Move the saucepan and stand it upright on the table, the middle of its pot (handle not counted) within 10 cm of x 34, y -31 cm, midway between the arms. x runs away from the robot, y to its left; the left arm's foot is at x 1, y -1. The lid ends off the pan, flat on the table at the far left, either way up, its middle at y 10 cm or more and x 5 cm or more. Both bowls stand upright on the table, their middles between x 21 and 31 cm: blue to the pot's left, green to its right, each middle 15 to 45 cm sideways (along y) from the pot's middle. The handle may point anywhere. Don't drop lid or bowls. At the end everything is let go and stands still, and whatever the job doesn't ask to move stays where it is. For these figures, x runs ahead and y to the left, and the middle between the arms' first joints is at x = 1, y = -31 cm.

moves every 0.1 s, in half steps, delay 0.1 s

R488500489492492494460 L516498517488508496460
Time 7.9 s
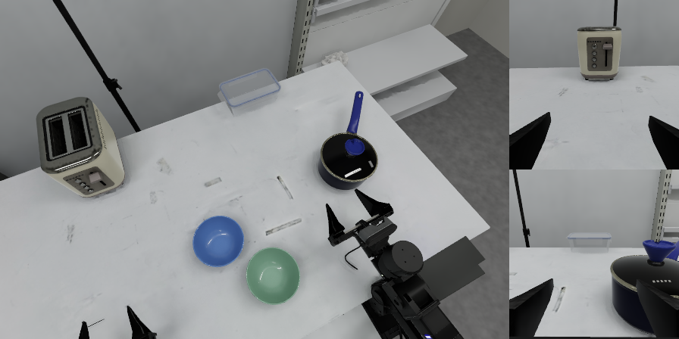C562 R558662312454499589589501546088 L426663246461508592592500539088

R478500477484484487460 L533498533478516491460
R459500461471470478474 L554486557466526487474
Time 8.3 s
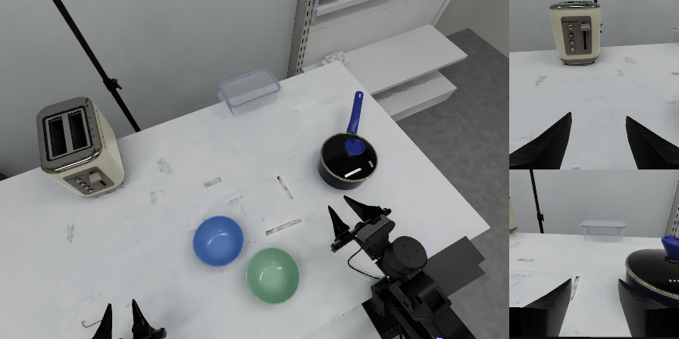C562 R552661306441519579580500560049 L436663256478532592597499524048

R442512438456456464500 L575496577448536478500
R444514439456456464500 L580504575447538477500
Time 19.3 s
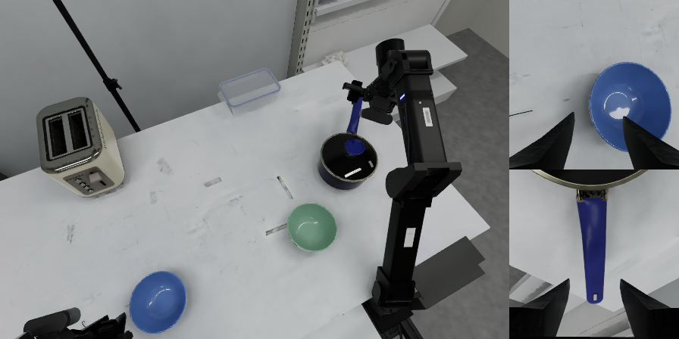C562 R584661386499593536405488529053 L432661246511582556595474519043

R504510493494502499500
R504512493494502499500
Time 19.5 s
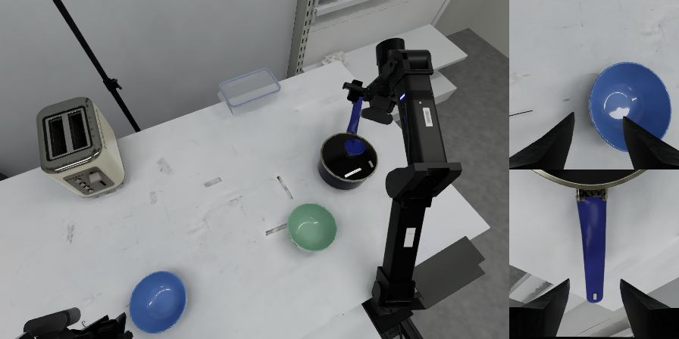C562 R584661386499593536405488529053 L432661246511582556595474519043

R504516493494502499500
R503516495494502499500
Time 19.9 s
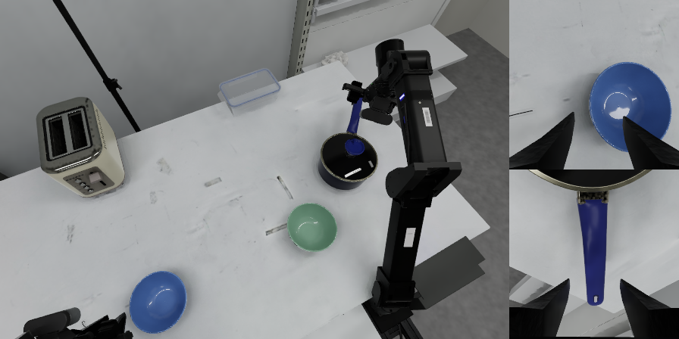C562 R584662386499594535405488529053 L432661246511582556595474519043

R505508496
R505508496
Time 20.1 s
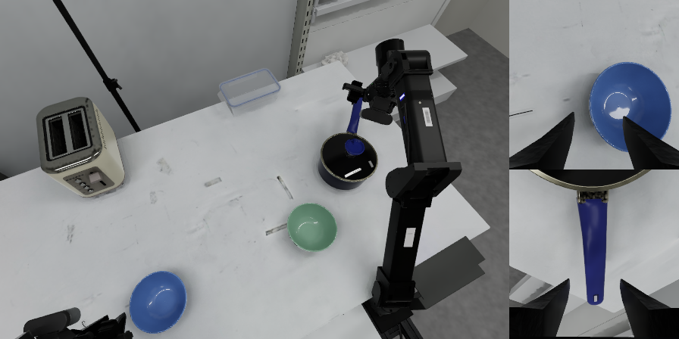C562 R584661386499593536405488529053 L432661246511582556595474519043

R504512493494502499500
R504516493494502499500
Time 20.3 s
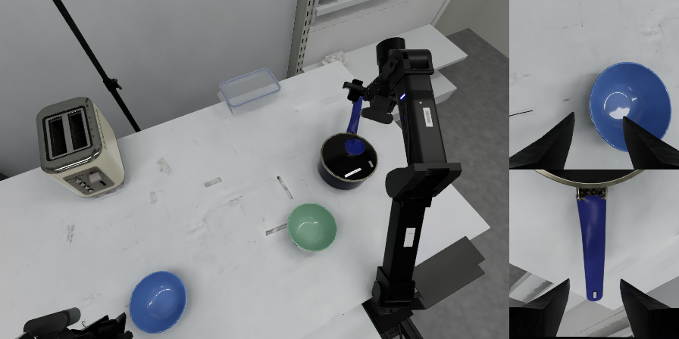C562 R584661386499593536405488529053 L432661246511582556595474519043

R504516493494502499500
R505512496494502499500
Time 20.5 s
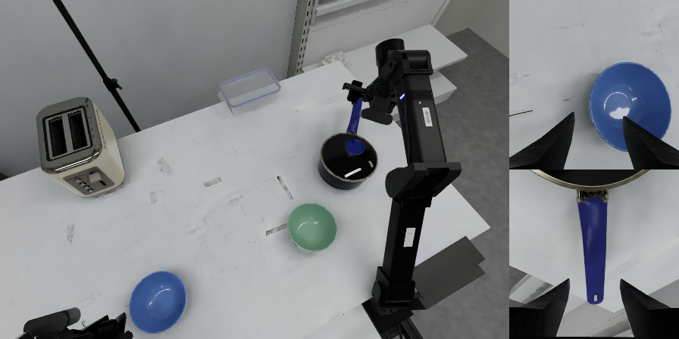C562 R584662386499594535405488529053 L432661246511582556595474519043

R503506495
R502510492
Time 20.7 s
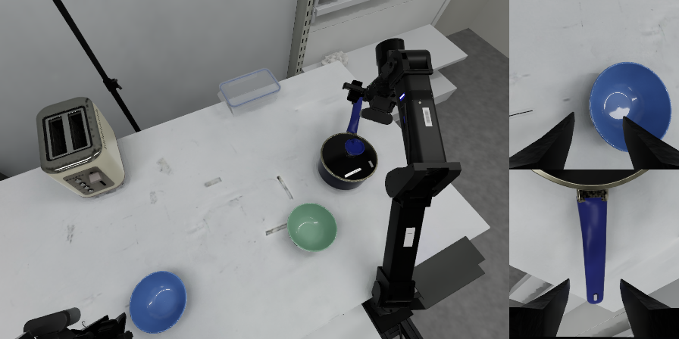C562 R584661386499593536405488529053 L432661246511582556595474519043

R504514493494502499500
R504514493494502499500
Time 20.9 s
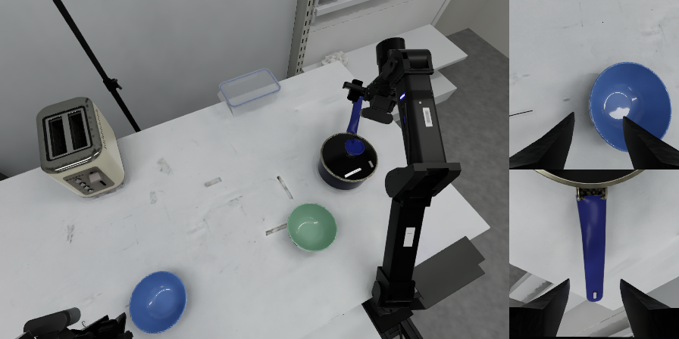C562 R584661386499593536405488529053 L432661246511582556595474519043

R504514493494502499500
R503512495
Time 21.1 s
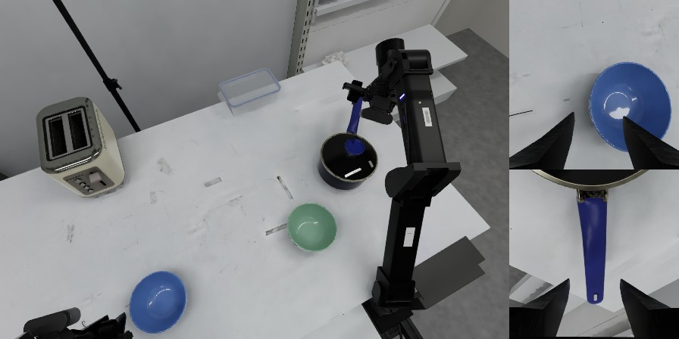C562 R584661386499594535405488529053 L432661246511582556595474519043

R503510495
R503510495
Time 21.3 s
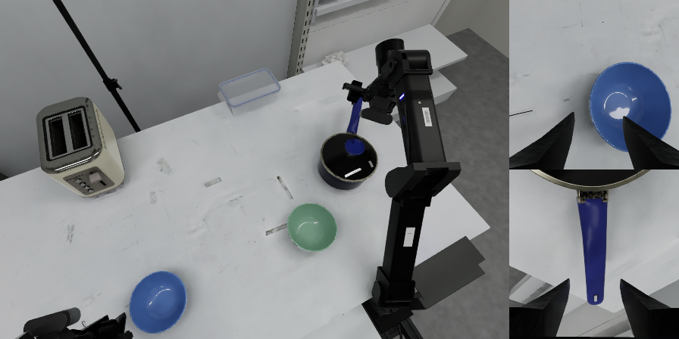C562 R584662386499594535405488529053 L432661246511582556595474519043

R502536505
R501562516
R506570519
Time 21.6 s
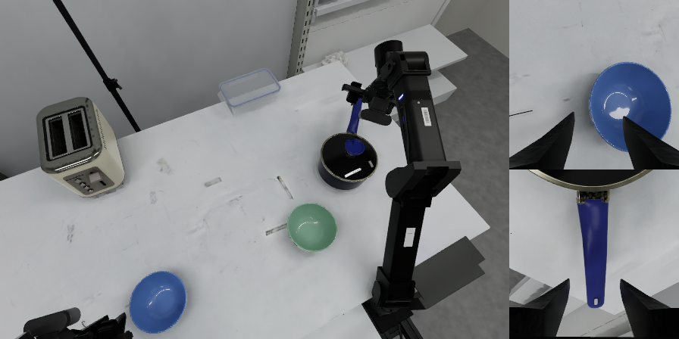C562 R584667387499594534405489529053 L432661246511582556595474519043

R511564517
R528538503496508498500
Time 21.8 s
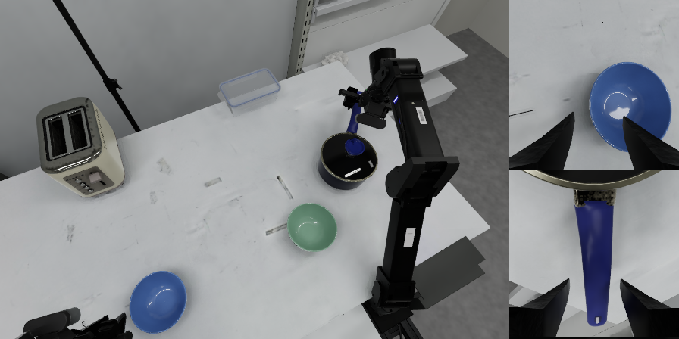C562 R584673389499594533405489529053 L432661246511582556595474519043

R542514488494514499500
R560504466485530503500
